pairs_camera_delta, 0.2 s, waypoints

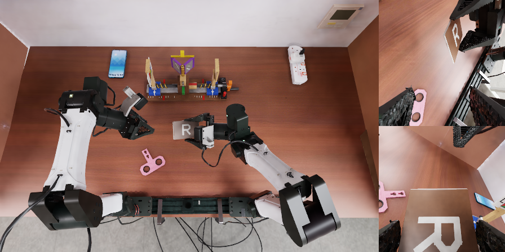R -5 14 751, -95 -4 29, -3 -98 -21, 65. L -138 2 694, 73 20 66, 53 44 -72, 51. Camera 903, 0 -31 -95

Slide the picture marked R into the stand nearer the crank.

R: position x=+8 y=+19 z=-7 rotation rx=+4.1 ry=-2.5 rz=-3.5 grip=-41 | L: position x=+29 y=+10 z=-6 rotation rx=-6.8 ry=+2.9 rz=+4.2 grip=+1
